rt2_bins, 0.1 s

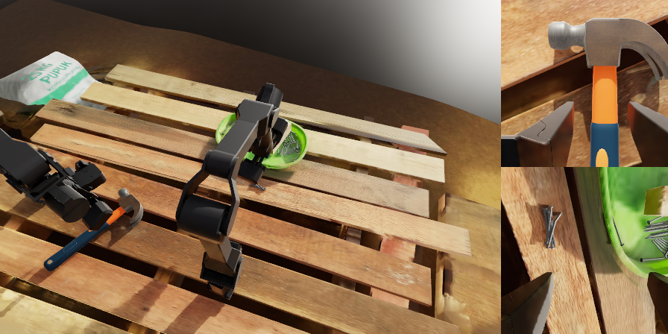R 315 -279 137, 31 1 -95, 95 -6 31, 60. L 22 69 87, 35 -8 -93, -30 -95 -3, 35. Camera -173 -462 807, 54 25 -81, 42 -91 0

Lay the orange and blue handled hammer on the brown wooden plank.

0 128 128 128 128 128 128 78 128 127 126 128 128 128 150
